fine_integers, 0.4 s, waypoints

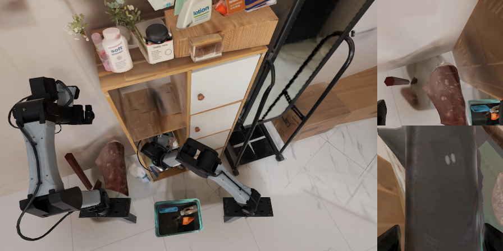R 327 116 471, 69 22 -69, -4 -94 -34, 72. L 280 359 864, 48 2 -88, 3 -100 0, 98. Camera -138 -42 1548, 48 -1 -88, -1 -100 1
32739,11635,47099,-26252,2375,-10500,7204,28031,35871,86363,-30344,-422,-7726,9820

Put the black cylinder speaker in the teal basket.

32783,11504,47026,-26386,2307,-10440,3132,28035,35872,86388,-30339,-421,-7741,9820
